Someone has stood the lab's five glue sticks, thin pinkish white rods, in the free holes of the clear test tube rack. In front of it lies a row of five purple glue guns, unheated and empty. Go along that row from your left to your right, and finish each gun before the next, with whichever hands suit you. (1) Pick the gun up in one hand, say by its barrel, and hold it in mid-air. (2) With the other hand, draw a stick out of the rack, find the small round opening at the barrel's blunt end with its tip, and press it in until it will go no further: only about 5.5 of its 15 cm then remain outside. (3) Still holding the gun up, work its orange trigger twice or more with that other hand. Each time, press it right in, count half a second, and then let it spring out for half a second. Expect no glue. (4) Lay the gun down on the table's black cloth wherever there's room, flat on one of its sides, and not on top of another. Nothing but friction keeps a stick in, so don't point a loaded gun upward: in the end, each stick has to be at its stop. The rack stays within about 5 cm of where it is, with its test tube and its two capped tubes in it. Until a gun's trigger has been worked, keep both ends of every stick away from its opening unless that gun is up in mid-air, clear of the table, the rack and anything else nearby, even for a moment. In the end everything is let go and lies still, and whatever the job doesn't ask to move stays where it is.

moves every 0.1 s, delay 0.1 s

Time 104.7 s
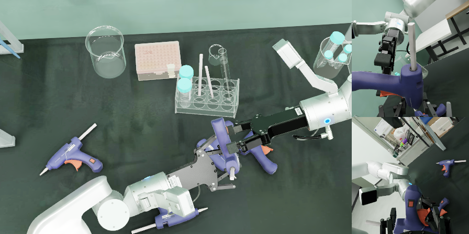C564 R525701337406528480504566575067e629673284 L532717336591500540535550421030e415699257

R495501499
R497500499
hold
hold
hold
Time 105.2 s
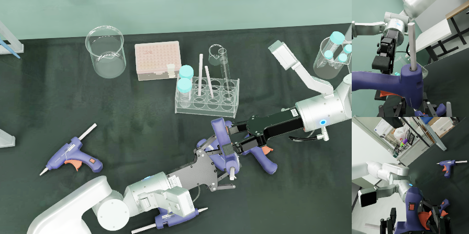C564 R523701337406528480504566575067e629673285 L532717336591500540535550421030e415699257

hold
R499499500499500500491
R498497499499500500491
R499498499500500500460
R499498499500499500460
R499499499500499500472
R500499500500500500490
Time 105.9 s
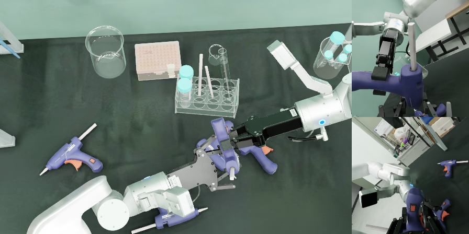C564 R523700336406528479503566575028e628673285 L532716336591500540535550421030e415699257

R500499500500500500491
R500499500500500500491
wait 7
R500500500500500500540
R500500500500500500540
R500501500500500500531
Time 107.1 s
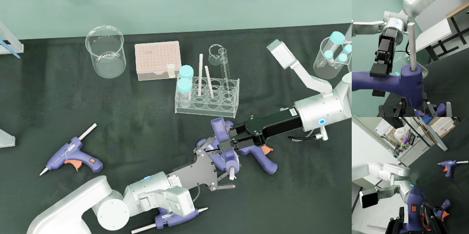C564 R523700336406528479503566575058e628673285 L532717336591500541535550421029e415699257

R500501500500500500511
hold
hold
hold
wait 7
R500500500500500500460
